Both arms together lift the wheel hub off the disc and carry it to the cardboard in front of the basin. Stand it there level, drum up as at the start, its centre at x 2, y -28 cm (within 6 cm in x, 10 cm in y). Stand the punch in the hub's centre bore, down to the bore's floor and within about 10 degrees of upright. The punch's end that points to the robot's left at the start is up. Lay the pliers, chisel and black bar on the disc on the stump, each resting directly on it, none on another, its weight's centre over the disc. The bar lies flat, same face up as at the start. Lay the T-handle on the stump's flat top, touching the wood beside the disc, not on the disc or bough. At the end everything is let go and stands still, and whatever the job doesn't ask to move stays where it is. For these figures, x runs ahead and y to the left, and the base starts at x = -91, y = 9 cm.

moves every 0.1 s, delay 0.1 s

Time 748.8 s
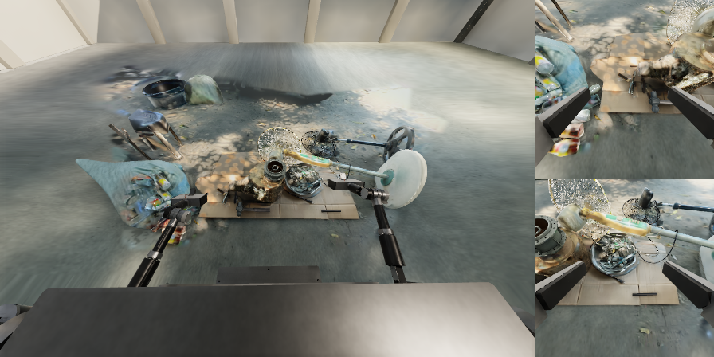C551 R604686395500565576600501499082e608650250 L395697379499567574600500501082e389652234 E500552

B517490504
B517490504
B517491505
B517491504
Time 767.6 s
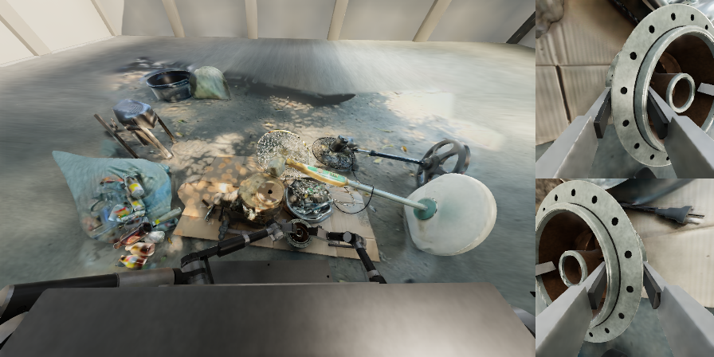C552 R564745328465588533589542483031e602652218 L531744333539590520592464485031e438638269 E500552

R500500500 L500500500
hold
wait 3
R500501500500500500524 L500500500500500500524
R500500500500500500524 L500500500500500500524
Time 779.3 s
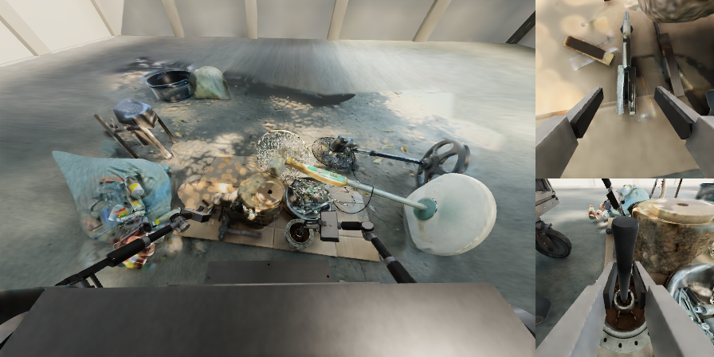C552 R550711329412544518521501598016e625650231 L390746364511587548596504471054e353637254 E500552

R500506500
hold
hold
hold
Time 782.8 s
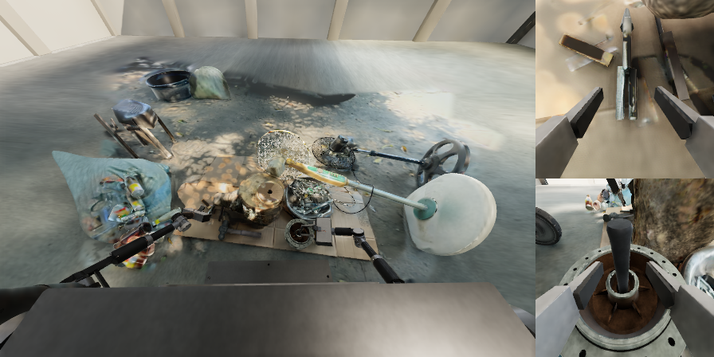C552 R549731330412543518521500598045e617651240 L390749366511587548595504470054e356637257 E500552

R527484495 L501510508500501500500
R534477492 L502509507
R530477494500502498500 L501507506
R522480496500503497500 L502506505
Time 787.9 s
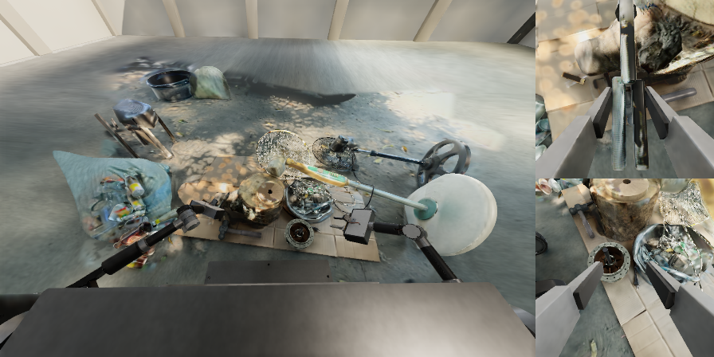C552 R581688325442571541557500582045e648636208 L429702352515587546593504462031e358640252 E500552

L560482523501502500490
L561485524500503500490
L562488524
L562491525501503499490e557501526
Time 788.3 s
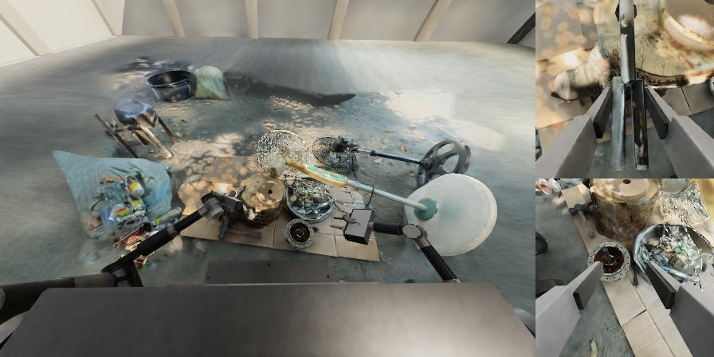C552 R581688325442571541557500582045e648636208 L454696362516588546591504460031e378643266 E500552

L562494524501503499490e558498523
L561497523500502499490
L562497524500503499490
L556497522500503500490
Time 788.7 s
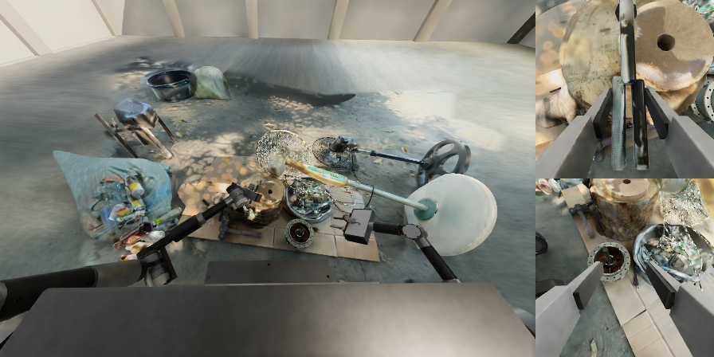C552 R581688325442571541557500582045e648636208 L479695372519587545590503456031e400641277 E500552

L549497520500503500490
L536505515
L525512510
L511515504
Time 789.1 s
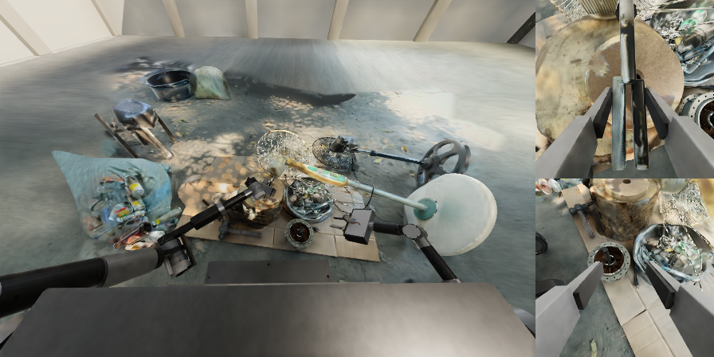C552 R581688325442571541558500582045e648636208 L497697380521587545588503453031e415635285 E500552

L503515501
L500509501
L500503500
hold
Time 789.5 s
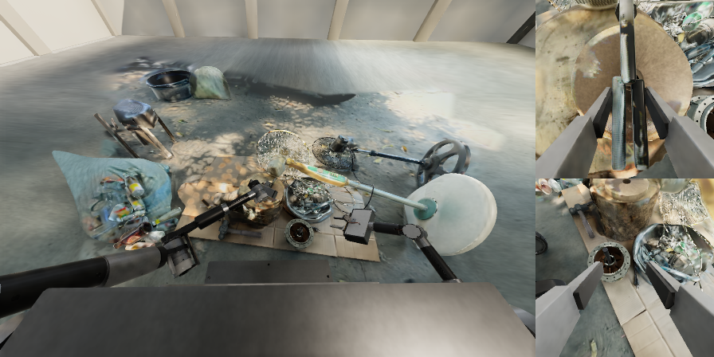C552 R581688325442571541557500582045e648636208 L498701380520587544588503453031e418634285 E500552

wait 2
L500503500
L500506500
L500508500
L500509499
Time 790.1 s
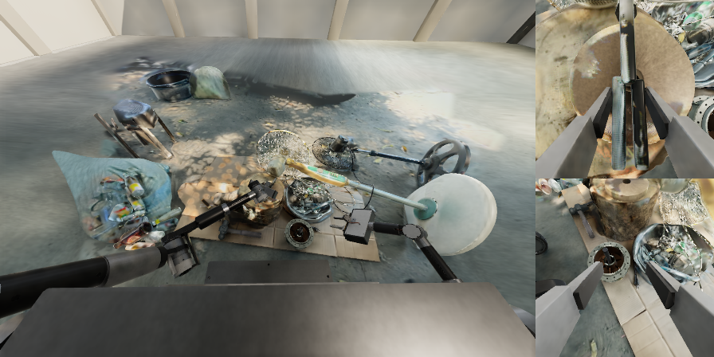C552 R581688325442571541557500582045e648636208 L498703381520587545588503453031e418634285 E500552

L500509500
L500508500
L500505500
hold
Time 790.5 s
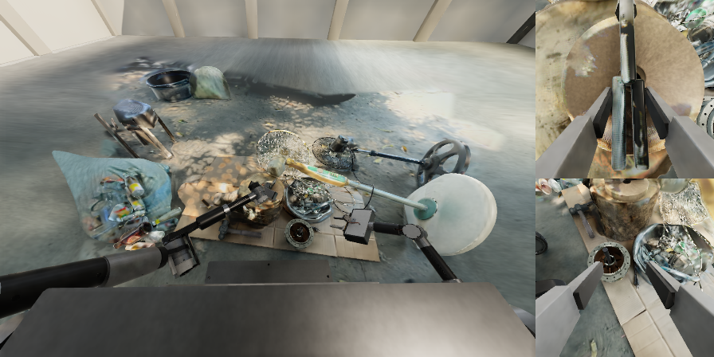C552 R581688325442571541557500582045e648636208 L498706381520587545588504453031e419634285 E500552

hold
hold
L500500499500500500514
L500500499500500500513
L500500500500500500507
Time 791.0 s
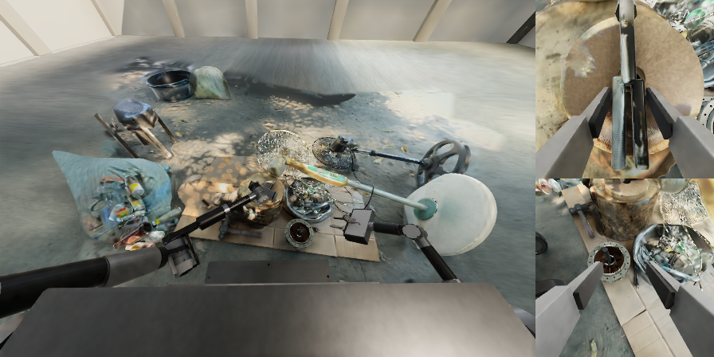C552 R581688325442571541557500582045e648636208 L499706381520587545588503453041e419634285 E500552

hold
hold
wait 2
L498492498
L497484495
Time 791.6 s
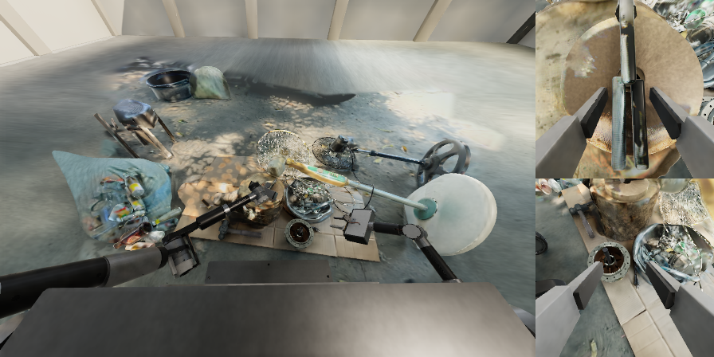C552 R581688325442571541557500582045e648636208 L499705381521587545588503453044e418634285 E500552

L490479489
L483477484
L470488479501498500500
L461498476502497500500
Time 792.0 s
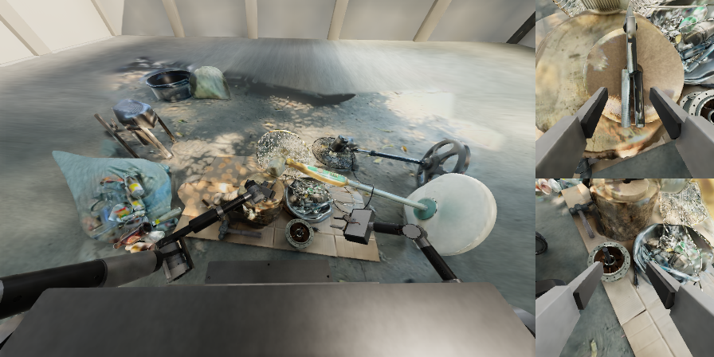C552 R581688325442571541558500582045e648636208 L494695376521586546589503454044e411638281 E500552

L452506471501496500500
L449507470501496499500
L446513470501496500500e462519454
L445516472501496500500e464515452
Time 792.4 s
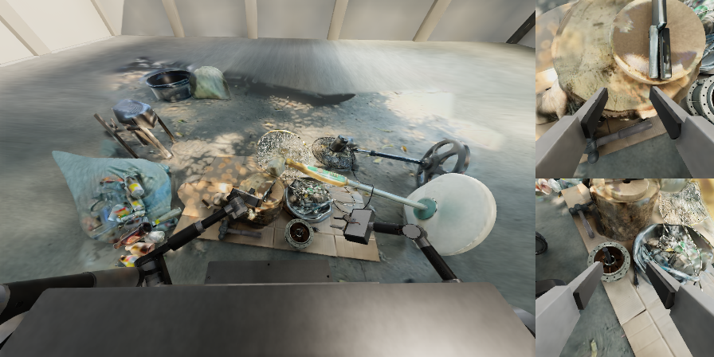C552 R581688325442571541557500582045e648636208 L475697364519585549591504459044e395645268 E500552

L446520474501496499500
L446522476502495500500
L446527478502494500500
L448529480501495500500
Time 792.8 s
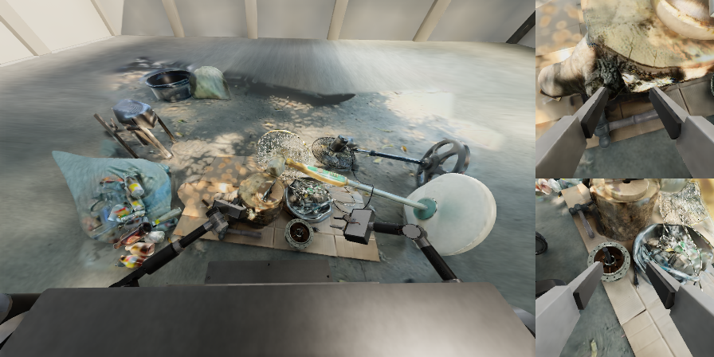C552 R581688325442571541557500582045e648636208 L452705354516583553594504465044e380649250 E500552

L448533485501494500500
L449536490502494500500
L451541496502493500500
L454543503502492500500e500501478
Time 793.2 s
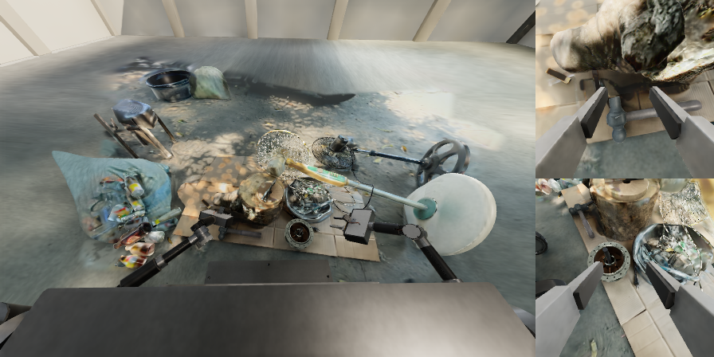C552 R581688325442571541557500582045e648636208 L432718349513581557596503474044e369648236 E500552

L459544509503492500500e509504486
L463544512503492499500
L470539512502493499500
L476533513502494500500
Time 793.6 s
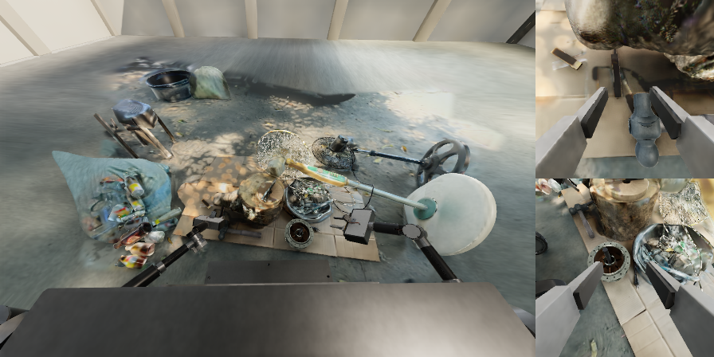C552 R581688325442571541557500582045e648636208 L413739353505579561599504486044e373649233 E500552

L488529516501496500500
L497527518
L502518516
L501512512
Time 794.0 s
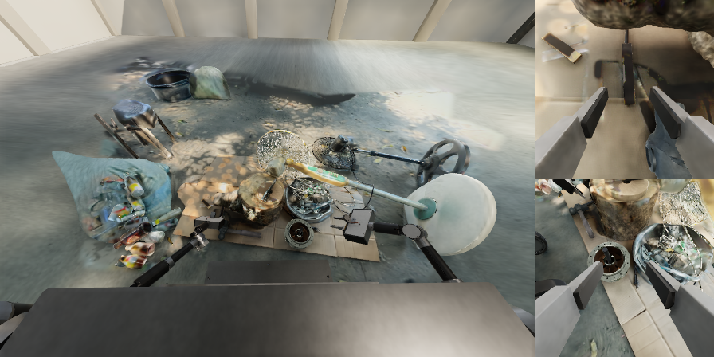C552 R581688325442571541557500582045e648636208 L410749359503578562599504490043e379651237 E500552

L501506506
L500502502
hold
hold
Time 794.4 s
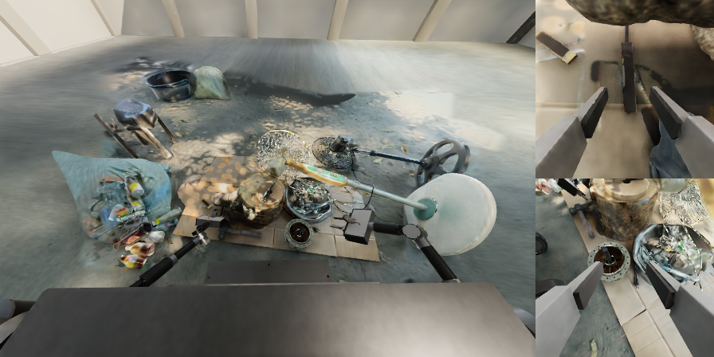C552 R581688325442571541557500582045e648636208 L411751362503578562599504490043e382651240 E500552

hold
L501507505500499500493
L501515511500497500493
L502516513
L503514512
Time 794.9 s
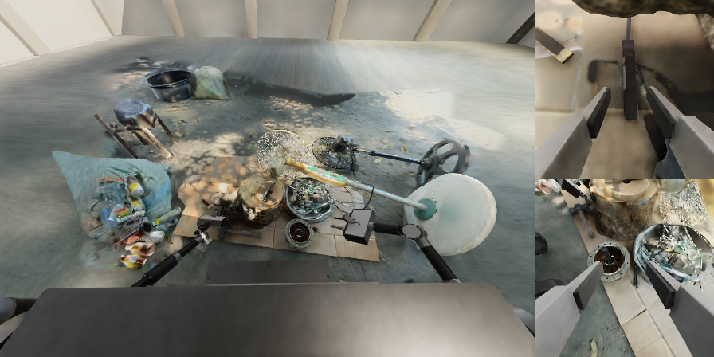C552 R581688325442571541557500582045e648636208 L411755364502578563600504492037e386651243 E500552

L502512511
L501511510
L500506506
L500501502
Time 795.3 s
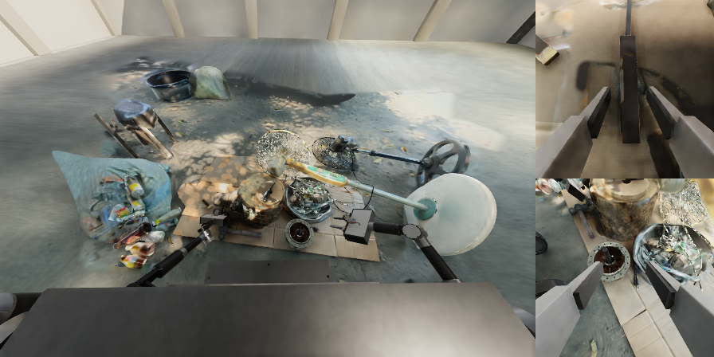C552 R581688325442571541557500582045e648636208 L411760368502578563600504492037e392651249 E500552

hold
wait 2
L500502500
L500504500
L500503500
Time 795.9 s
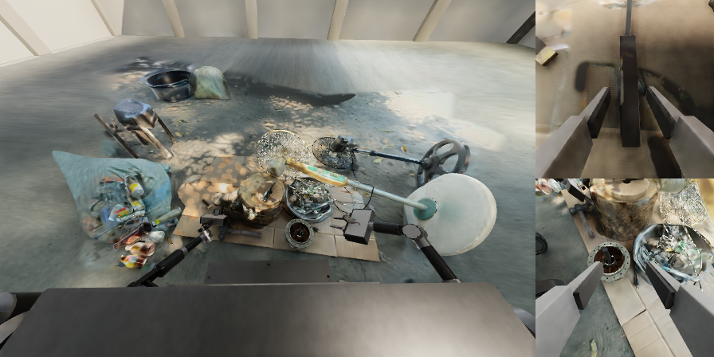C552 R581688325442571541557500582045e648636208 L411760369502578563600504492037e393651250 E500552

L500500500
L500500500
hold
hold
L500500500500500500463
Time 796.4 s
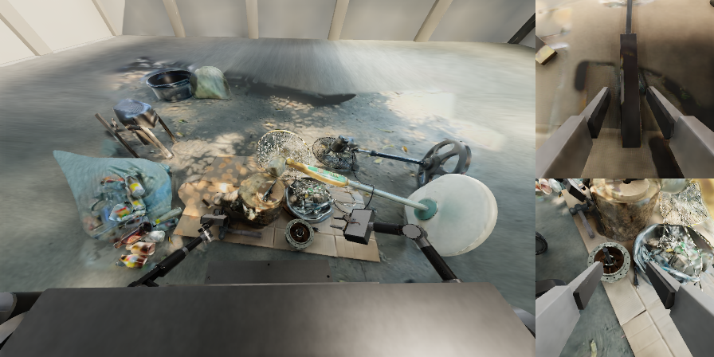C552 R581688325442571541557500582045e648636208 L411761369502578563600504492037e393651250 E500552

L500500500500500500463
L500501500500500500482
L500500500500500500482
L500500500500500500482
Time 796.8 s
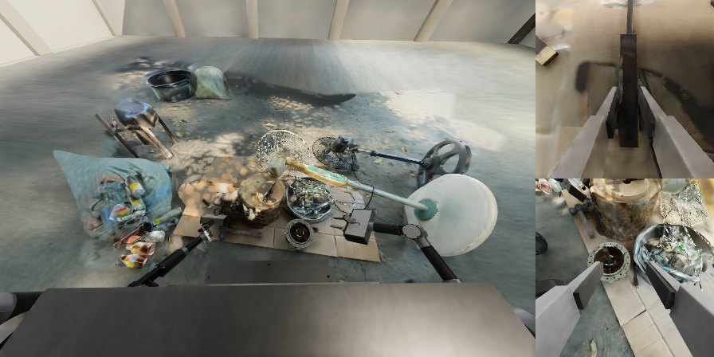C552 R581688325442571541557500582045e648636208 L411761369502578563600504492019e393651250 E500552

hold
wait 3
L500495496
L499489493
L498487486
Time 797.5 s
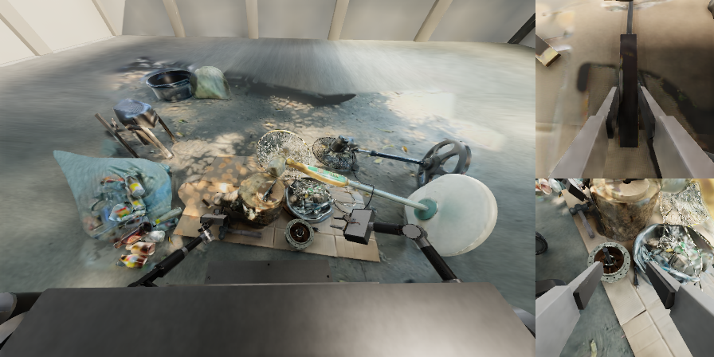C552 R581688325442571541557500582045e648636208 L411759369502578563600504493019e392651248 E500552

L497488479
L496485469
L496481463
L499475465
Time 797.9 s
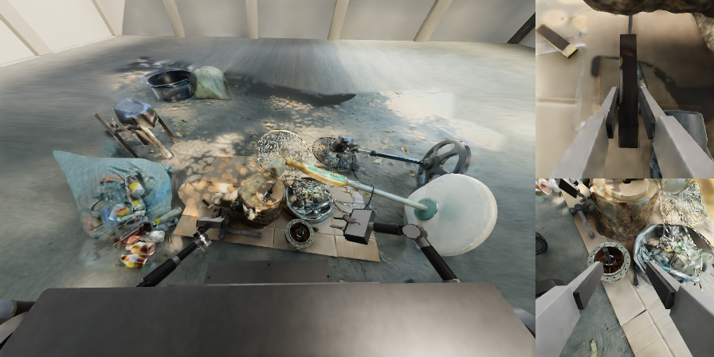C552 R581688325442571541557500582045e648636208 L410752359502578563600504493019e384652237 E500552

L503468471
L513458485
L520451495
L525446502
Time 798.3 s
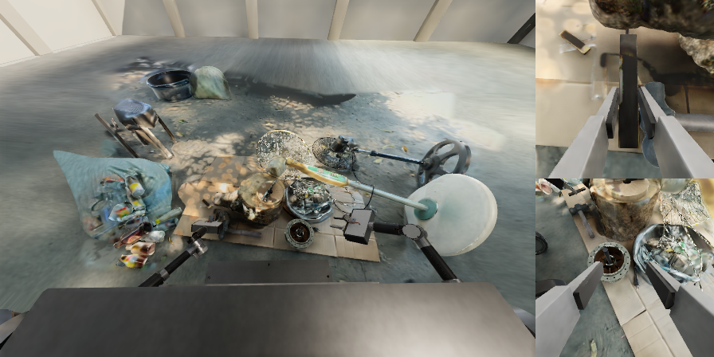C552 R581688325442571541557500582045e648636208 L413737349501578562600504493019e378651225 E500552

L528444506
L534447508e518505506
L538450510e527507511
L547456513500504499490
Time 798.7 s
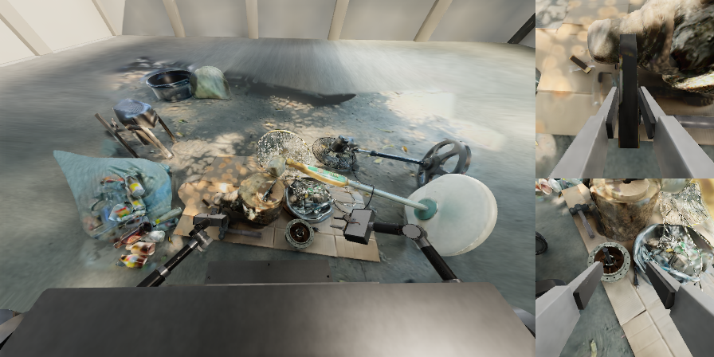C552 R581688325442571541557500582045e648636208 L425715351501579562600504493019e381652227 E500552

L552461514499507499490
L555467516499508500490
L558472517500508500490
L560476518500507500490
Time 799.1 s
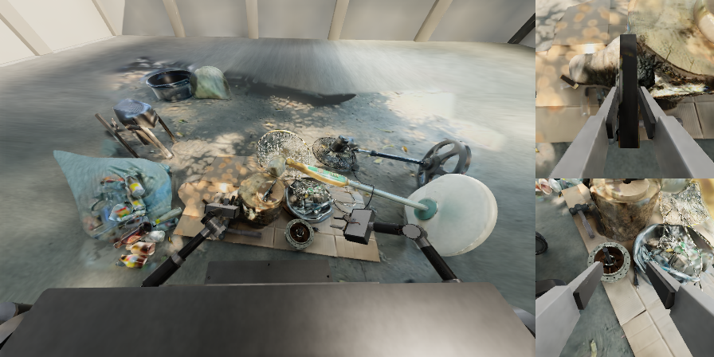C552 R581688325442571541557500582045e648636208 L446700356507579560599504483019e391653238 E500552

L560479517499507500490
L561484518499508500490
L561488519499508500490
L561495520499508500490
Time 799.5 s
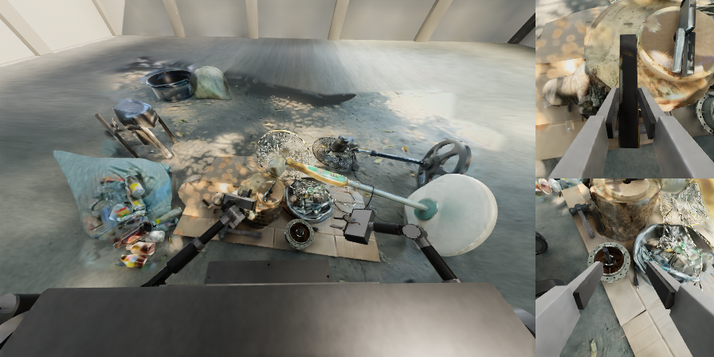C552 R581688325442571541557500582045e648636208 L471694363513581557596504473019e405651253 E500552

L562498520499508500490
L560503519498508500490e527480542
L559505520499508500490e525476544
L547505518500508501490
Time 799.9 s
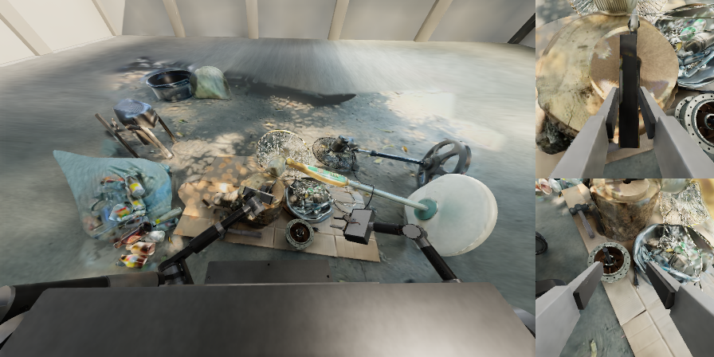C552 R581688325442571541557500582045e648636208 L496695371519582553592504461019e419644268 E500552

L541503514499507500490
L530511511499504500490
L522516508e511485519
L510517503e502490515
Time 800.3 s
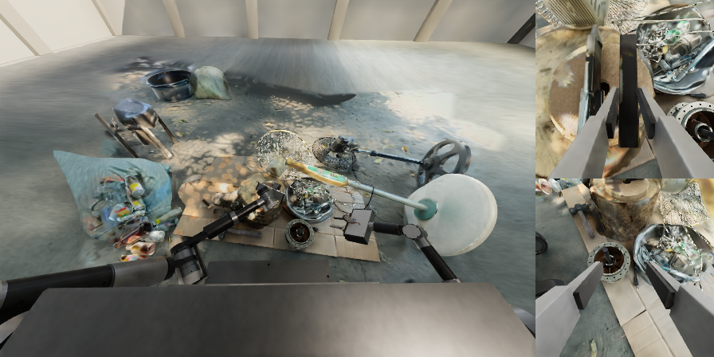C552 R581688325442571541557500582045e648636208 L512700376523583550589503454019e427637278 E500552

L503513503
L500508501
L500503500
L500500501
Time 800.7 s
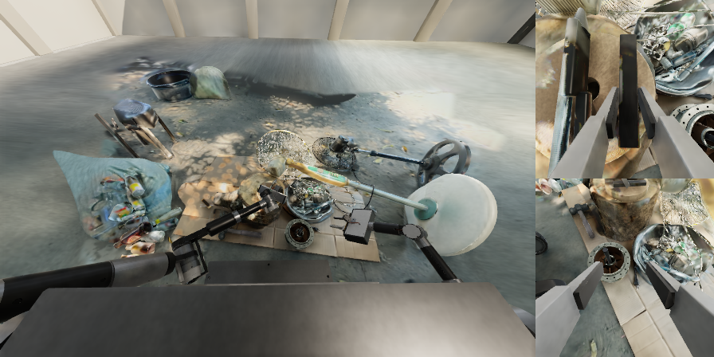C552 R581688325442571541557500582045e648636208 L513705377523583550589504454019e428634281 E500552

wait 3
L500502500
L500505500
L500506500
L500506500
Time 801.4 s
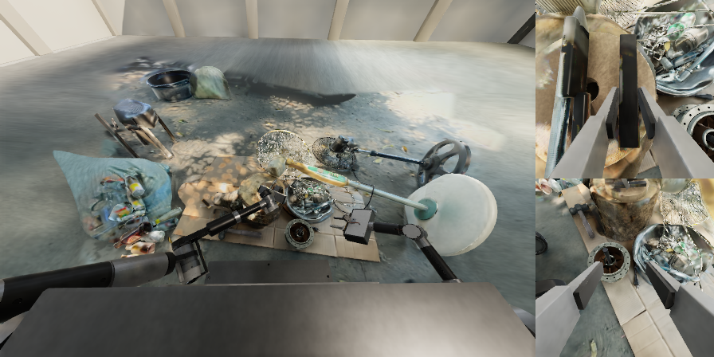C552 R581688325442571541557500582045e648636208 L513706377523583550588504454019e428634281 E500552

L500506500
L500506500
L500504500
hold
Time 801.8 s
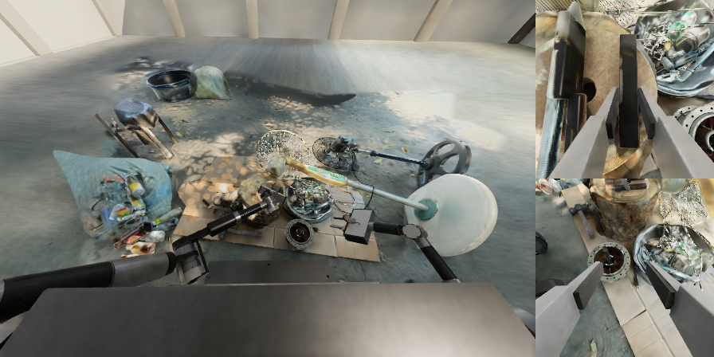C552 R581688325442571541557500582045e648636208 L514707377523583551588504453019e428634281 E500552

hold
hold
L500501499500500500514
L500501499500500500513
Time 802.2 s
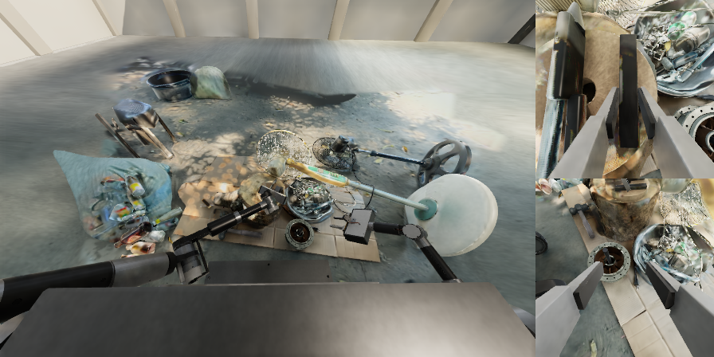C552 R581688325442571541557500582045e648636208 L514707377524583551588504453022e429634281 E500552

L500500500500500500505
hold
hold
hold
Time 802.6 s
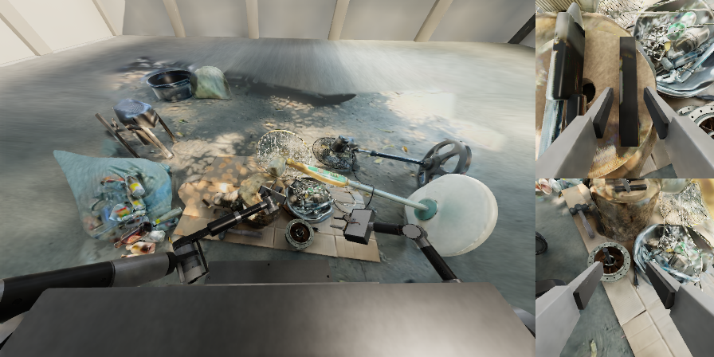C552 R581688325442571541557500582045e648636208 L514707377524583551588504453031e428634281 E500552

L498492496
L496483493
L487478492
L479475490
L479484493500504501500
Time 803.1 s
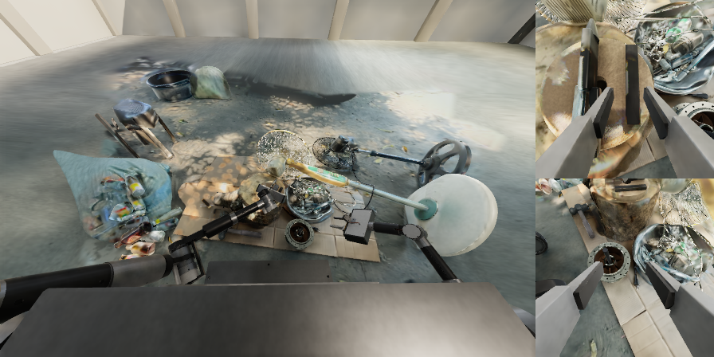C552 R581688325442571541557500582045e648636208 L510699375523583551589503454031e424637279 E500552

L482493497499508502500
L480497499499509502500
L480497500500509502500
L465497499499513503500
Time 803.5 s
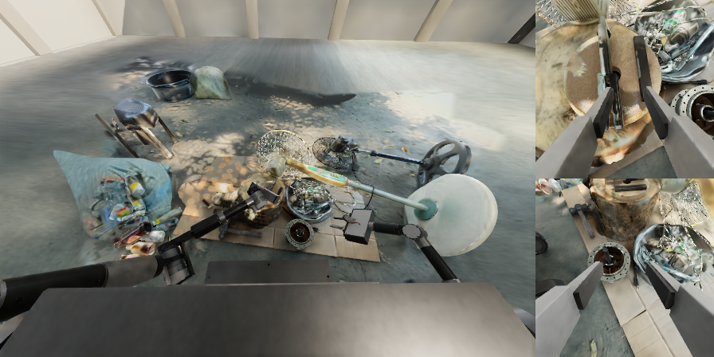C552 R581688325442571541557500582045e648636208 L502696372527584547583505444031e412639279 E500552

L451495498499516503500
L439495500499517504500e444499500
L435496498499519504500e444495499
L434497498499519504500
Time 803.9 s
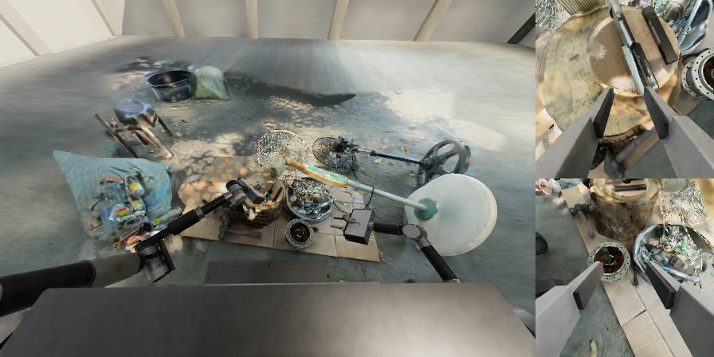C552 R581688325442571541557500582045e648636208 L482695370534586537565507424031e392637281 E500552

L433499498498519505500
L433500500499520505500
L433501501499521505500
L433503499498520505500
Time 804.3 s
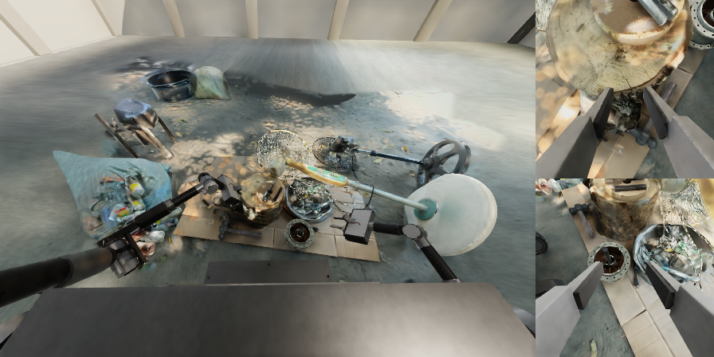C552 R581688325442571541557500582045e648636208 L456695368538589523538508408031e369630283 E500552

L433504500499520504500
L433506500499521505500
L433506500498521505500
L435505500498520504500e482482503
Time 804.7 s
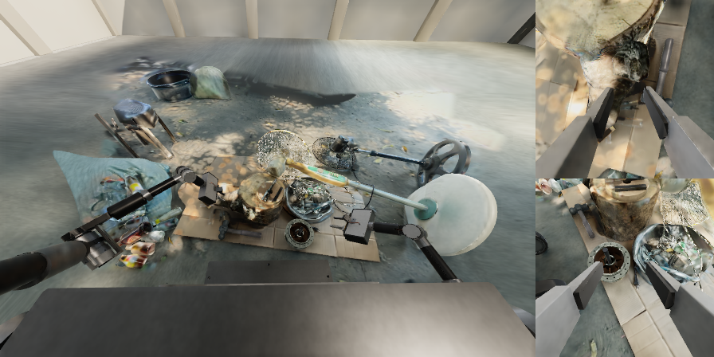C552 R581688325442571541557500582045e648636208 L428697367538592508505507400031e353619285 E500552

L435506500499519505500e486485503
L436507499499518504500
L436507499498518504500
L436507499498518504500
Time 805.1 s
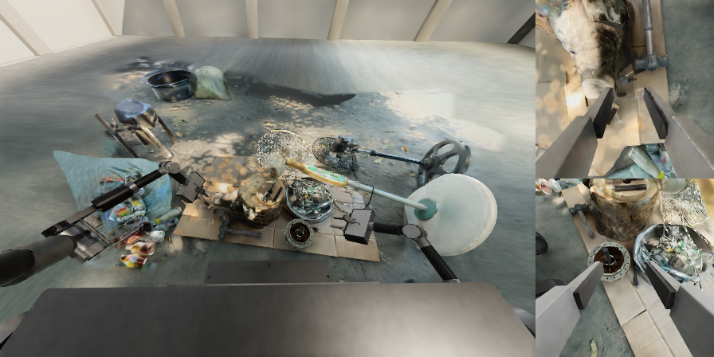C552 R581688325442571541557500582045e648636208 L401701365533594495475504403031e347611287 E500552

L438507499498519504500
L446506499499516504500
L455505500499513503500
L470504500499510502500e505498507
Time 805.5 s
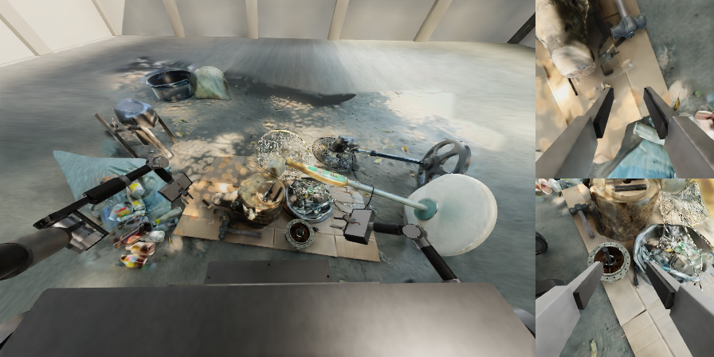C552 R581688325442571541557500582045e648636208 L376704364525596486451500413031e346606291 E500552

L481502500499507502500e505500505
L489503500500505501500
L489505499500503501500
L497516497
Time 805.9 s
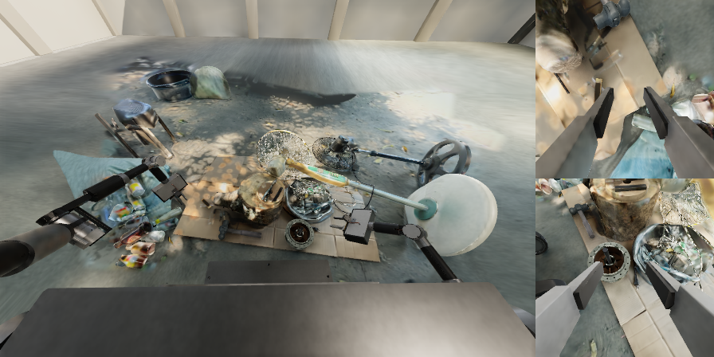C552 R581688325442571541557500582045e648636208 L368705364521596482442497418031e347605293 E500552

L503525496
L506522495
L505517496
L502509498
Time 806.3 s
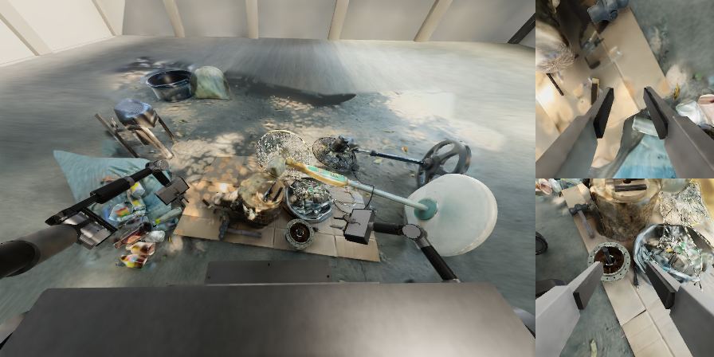C552 R581688325442571541557500582045e648636208 L368713363521596483442498419031e350607294 E500552

L501502499
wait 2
B503504495
B506507491
B509511487
